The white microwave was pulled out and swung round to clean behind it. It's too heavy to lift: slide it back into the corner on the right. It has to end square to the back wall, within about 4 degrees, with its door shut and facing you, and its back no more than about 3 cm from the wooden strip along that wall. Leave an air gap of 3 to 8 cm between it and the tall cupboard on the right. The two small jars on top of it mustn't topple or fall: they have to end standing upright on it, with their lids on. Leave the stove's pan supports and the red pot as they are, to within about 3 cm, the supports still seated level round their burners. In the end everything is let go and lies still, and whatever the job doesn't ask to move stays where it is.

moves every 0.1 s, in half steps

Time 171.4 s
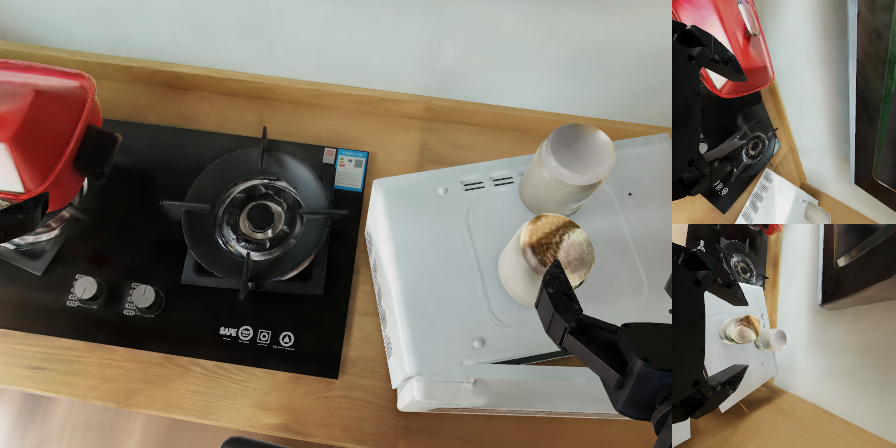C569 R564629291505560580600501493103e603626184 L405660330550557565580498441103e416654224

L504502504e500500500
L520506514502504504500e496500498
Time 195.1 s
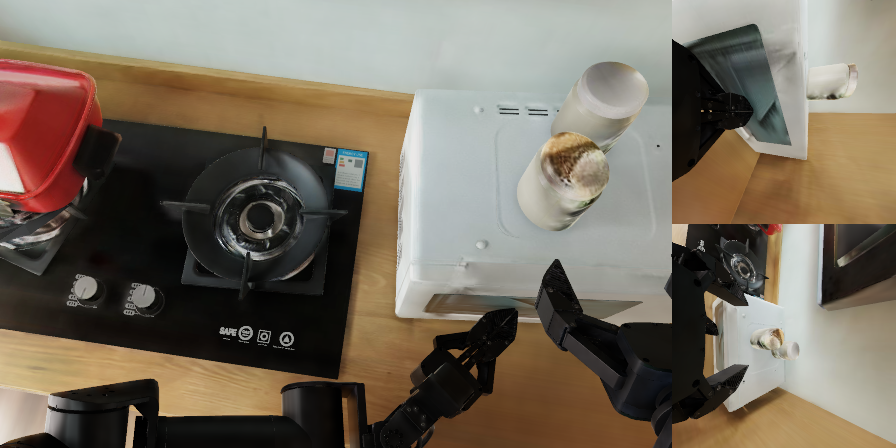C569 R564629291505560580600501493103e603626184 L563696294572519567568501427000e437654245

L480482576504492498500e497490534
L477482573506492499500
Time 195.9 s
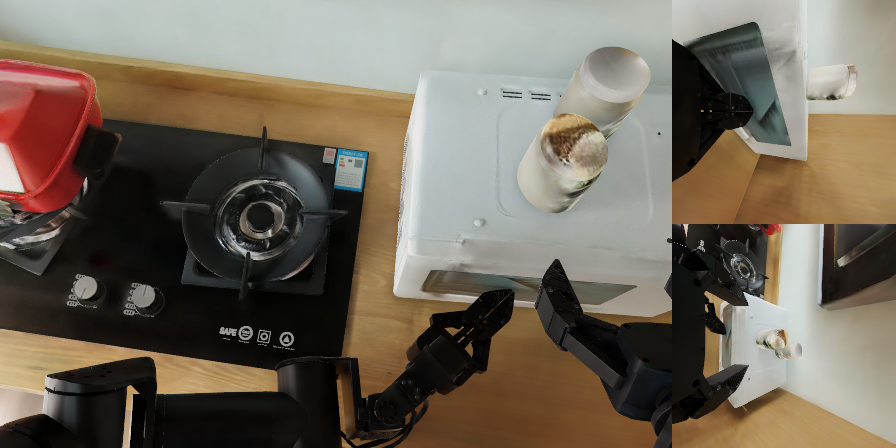C569 R564629291505560580600501493103e603626184 L562696301574518565566501425000e437652249

L479482572504490498500
L479482572504490498500
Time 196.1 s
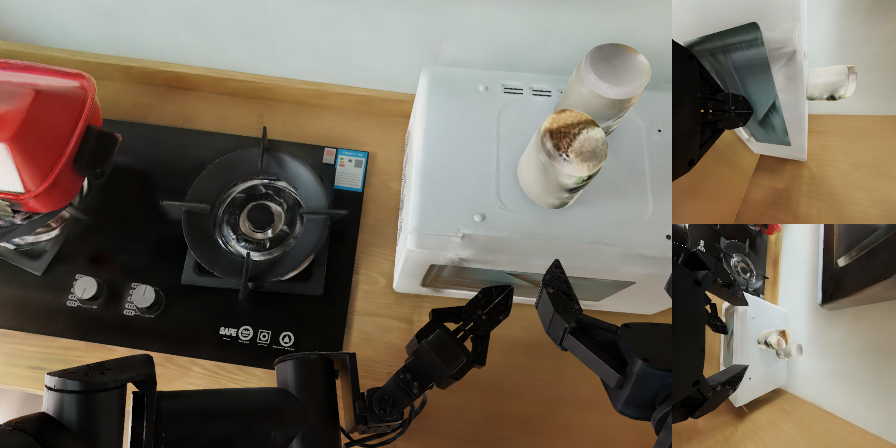C569 R564629291505560580600501493103e603626184 L562696302574518565566501425000e437652249

L479482572504492500500
L479482574504492500500e499488530
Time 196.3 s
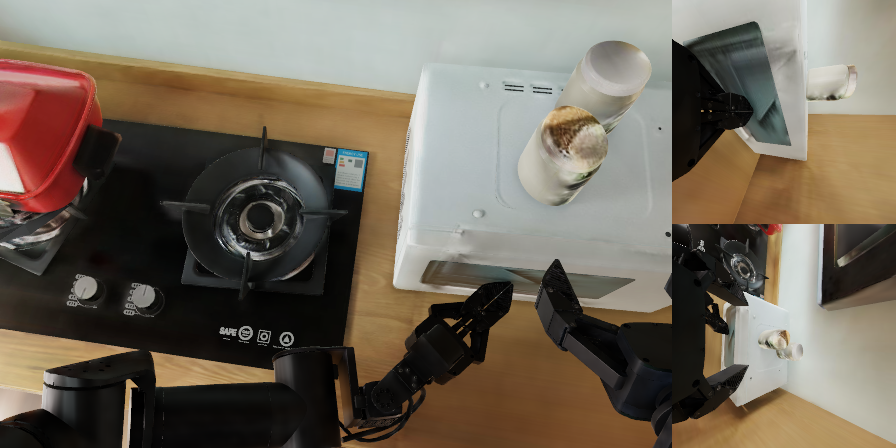C569 R564629291505560580600501493103e603626184 L562696303575518564565501424000e436652251

L480480576504490498500
L479480574504490498500
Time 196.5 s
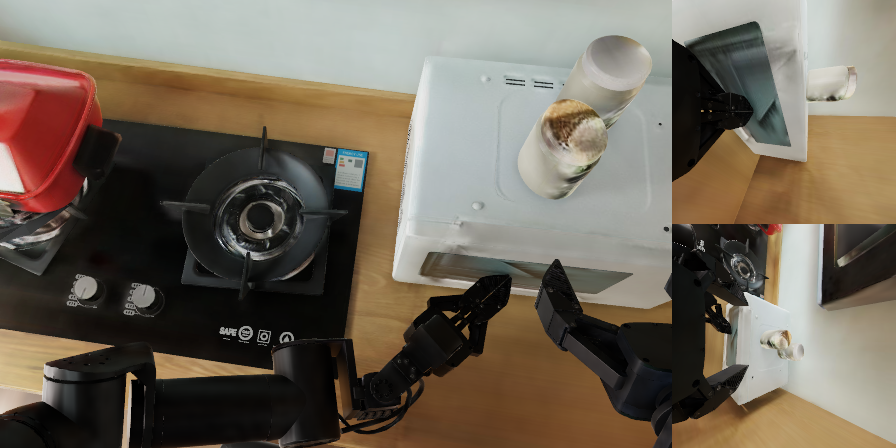C569 R564629291505560580600501493103e603626184 L562696306575518564565501424000e437651252

L481480568504492498500
L482480566504492500500
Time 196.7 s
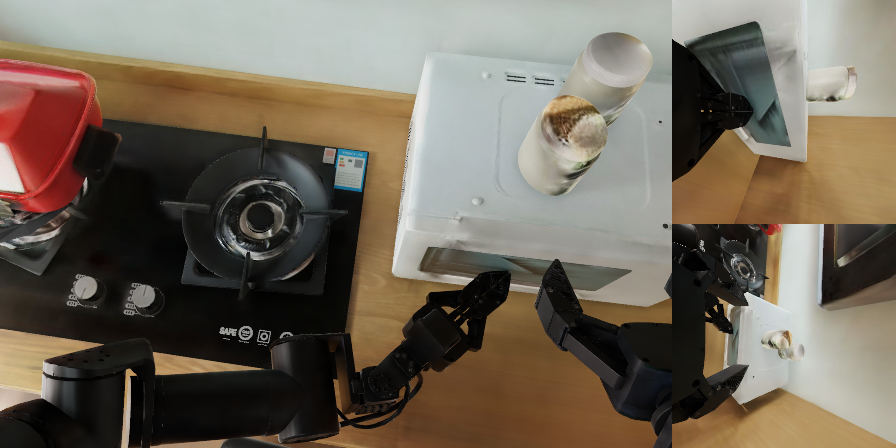C569 R564629291505560580600501493103e603626184 L562696307576518563564501423000e436651253

L483480570504490500500
L483480570504490498500
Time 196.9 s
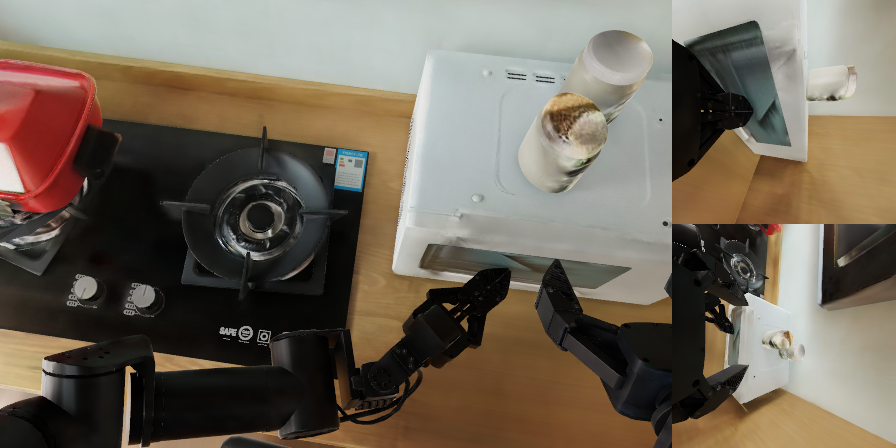C569 R564629291505560580600501493103e603626184 L562696308576518563564501423000e437651253

L481480570504490498500
L481480568502490498500
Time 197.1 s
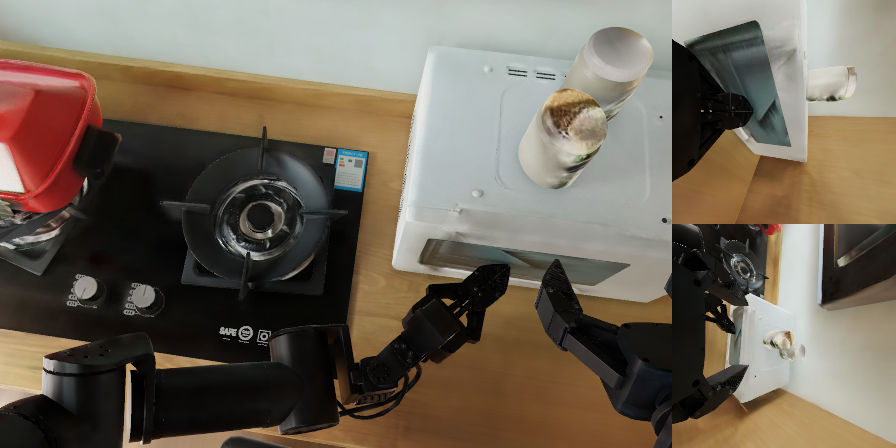C569 R564629291505560580600501493103e603626184 L562696310576518562563501423000e437650254

L482480564502490498500
L482480564504490498500
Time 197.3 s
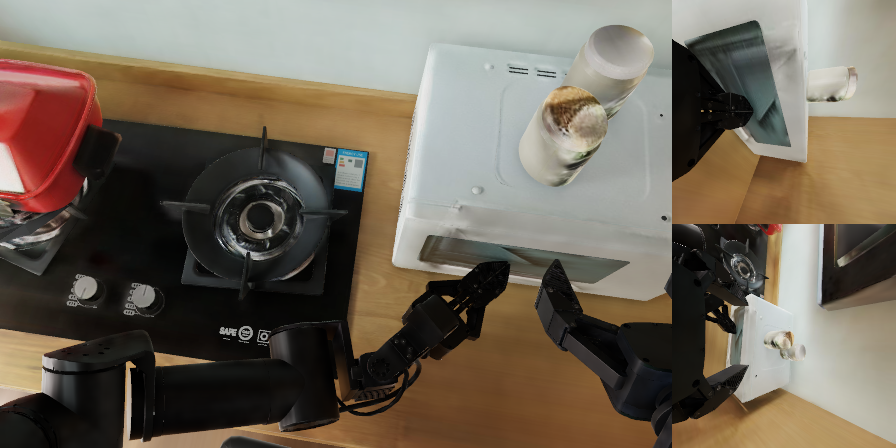C569 R564629291505560580600501493103e603626184 L562696311576518562563501422000e437650255

L484480566504490498500
L485480568504490498500
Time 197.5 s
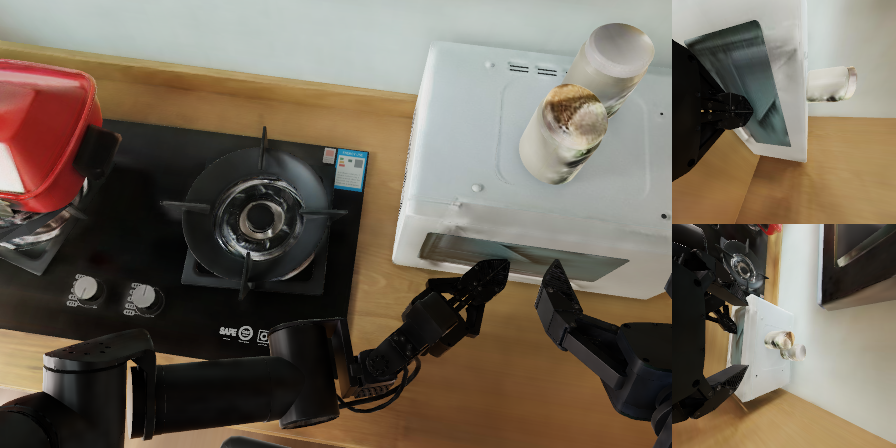C569 R564629291505560580600501493103e603626184 L562696311576518562563501422000e437650255

L483480568504490498500
L482480584504490498500e507484531
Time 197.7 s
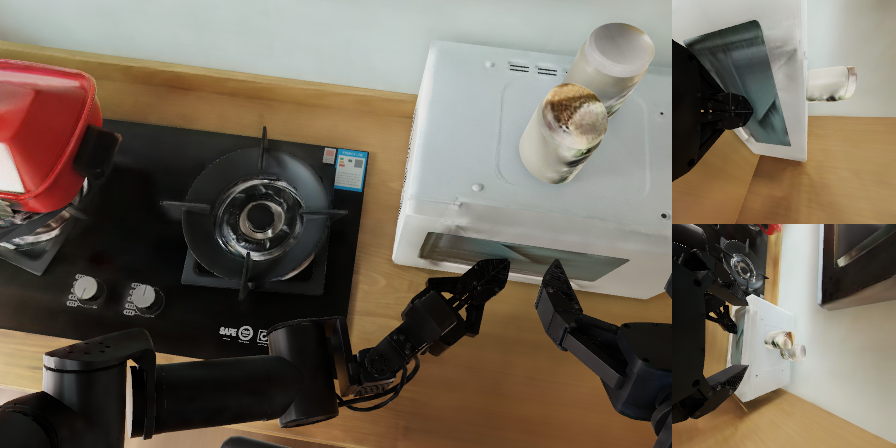C569 R564629291505560580600501493103e603626184 L562696312577518561562501422000e437650255

L486480578502490500500e509484531
L483478588502488500500e509484531
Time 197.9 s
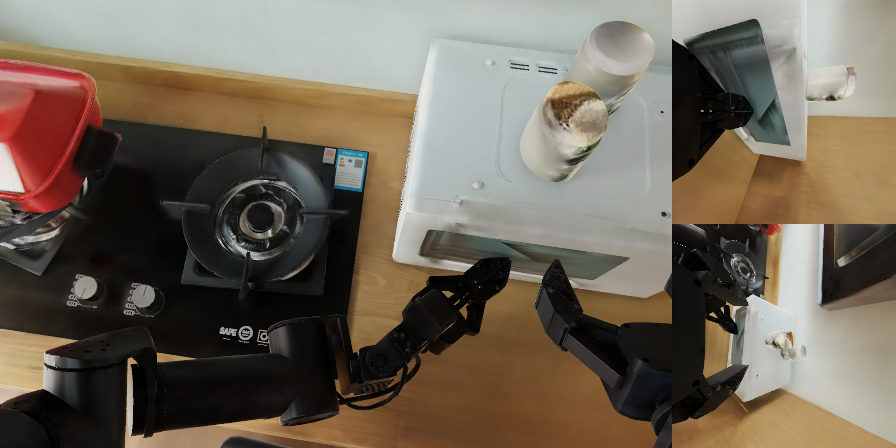C569 R564629291505560580600501493103e603626184 L562697312577518561562500421000e437650255

L483480596504488500500e513482533
L488474580506490499500
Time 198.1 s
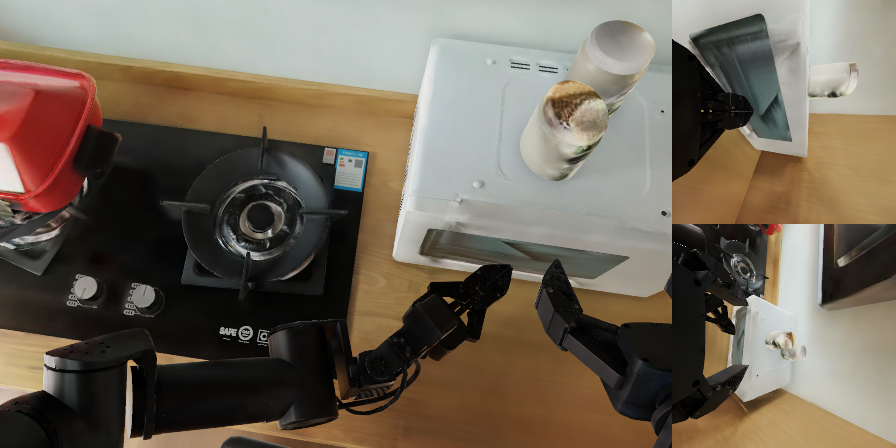C569 R564629291505560580600501493103e603626184 L563697309578518559561500420000e437650255

L483474614506484499500e516482535
L500500500500500500500
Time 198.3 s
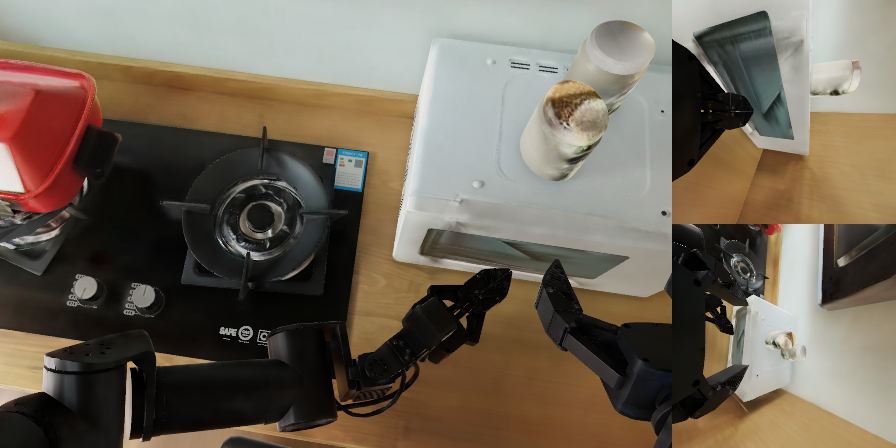C569 R564629291505560580600501493103e603626184 L562698309579519559560500420000e437650255

L500500500500500500500
L505494487
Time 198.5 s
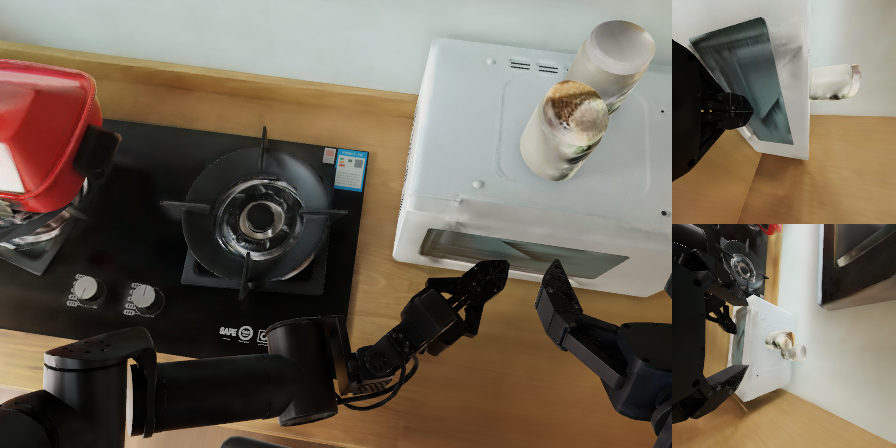C569 R564629291505560580600501493103e603626184 L563698310578519559560500420000e437650255

L506502477
hold
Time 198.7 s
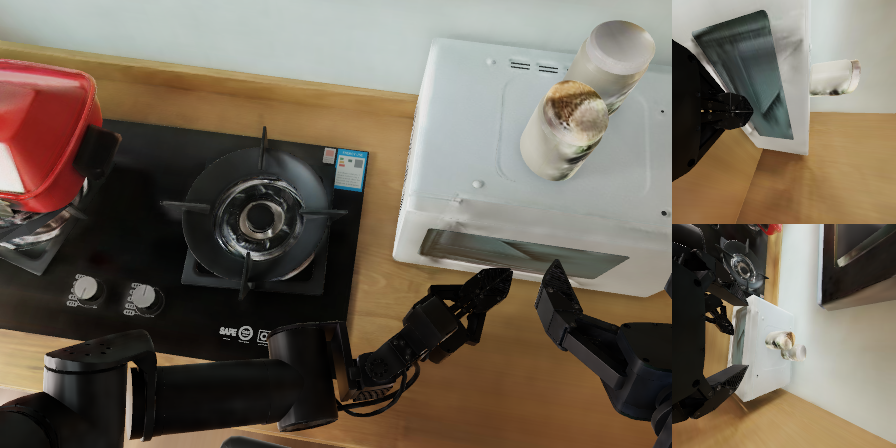C569 R564629291505560580600501493103e603626184 L563698308579519559560500420000e437650255

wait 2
L493488487
L487476473
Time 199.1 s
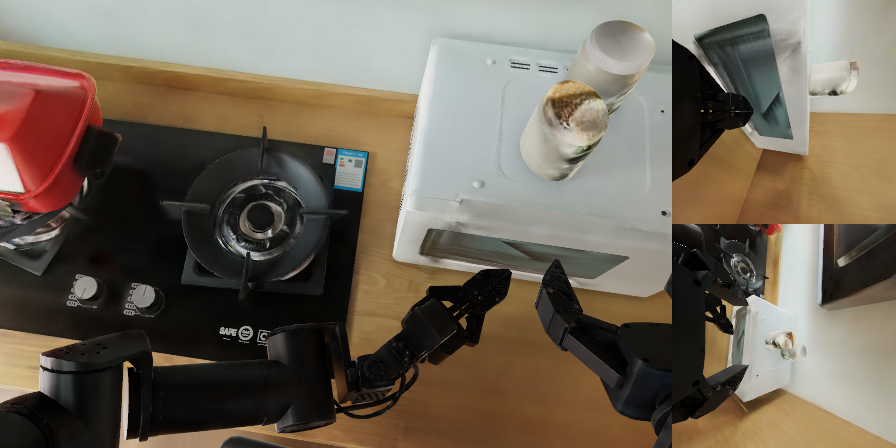C569 R564629291505560580600501493103e603626184 L562697308578519559560500420000e436650255

L487466467500502500540
L487466467500502500540
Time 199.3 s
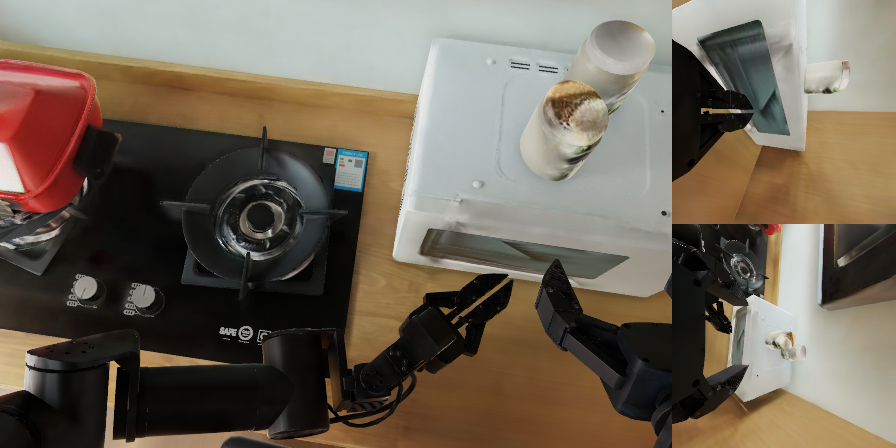C569 R564629291505560580600501493103e603626184 L561694304579519559560500420006e432650255

L487462471500500500540
L487462473500500500540
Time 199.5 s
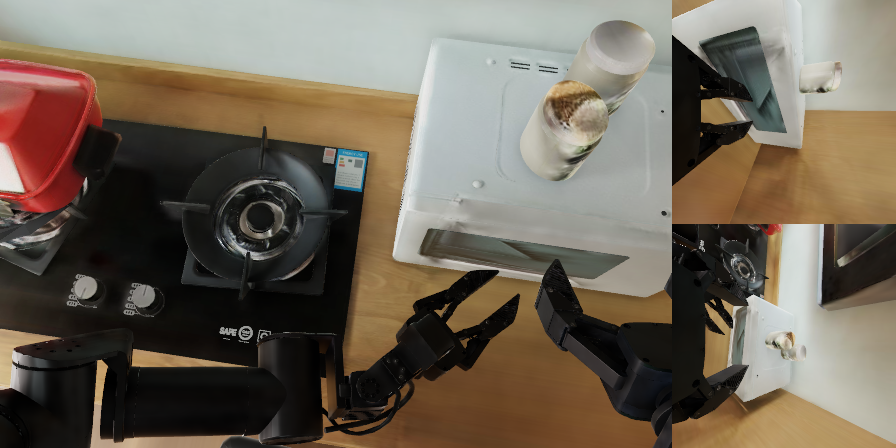C569 R564629291505560580600501493103e603626184 L560691302578519559560500420037e429650255

L487460475500502498540
L486460479500502498540
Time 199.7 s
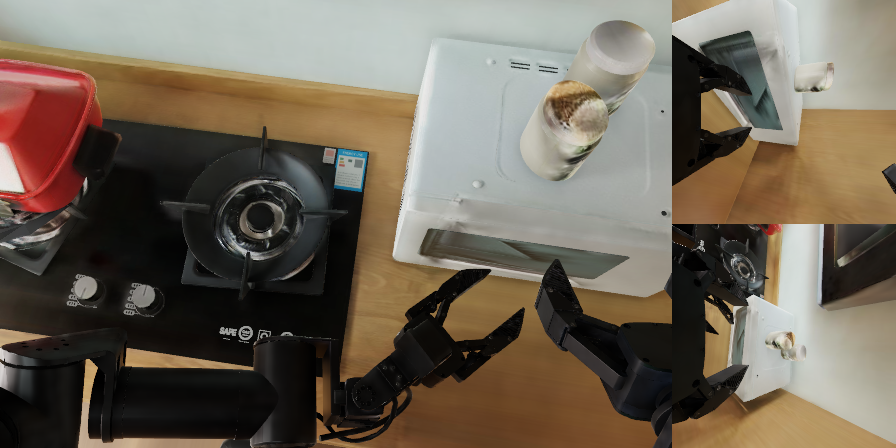C569 R564629291505560580600501493103e603626184 L558687299579519559560500420061e426649256

L491476489500500500540
L498490496500500500529
